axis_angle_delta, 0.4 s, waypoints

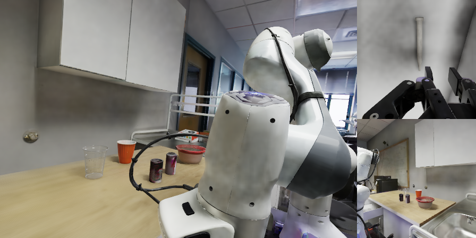R 155 519 144, 9 0 -100, -99 -9 -9, 30. Camera 85 741 464, 54 -84 -6, -83 -54 9

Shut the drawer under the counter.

position: -13.3 4.2 0.2; rotation: 0.00 -0.99 -0.13 34.4; gripper: 3.0
